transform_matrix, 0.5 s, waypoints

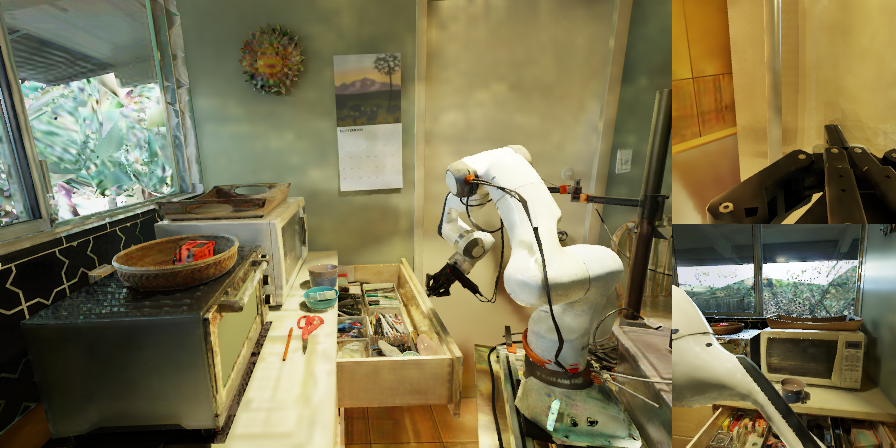R 329 -495 141, 65 23 -72, 67 27 69, 0. Camera 196 762 740, 37 -90 -22, -93 -37 -4
matrix: -0.359 0.671 0.649 0.329 0.933 0.275 0.233 -0.495 -0.022 0.689 -0.725 0.141; gripper: 0.000

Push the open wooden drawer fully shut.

matrix: -0.360 0.660 0.659 0.432 0.933 0.253 0.256 -0.445 0.002 0.707 -0.707 0.149
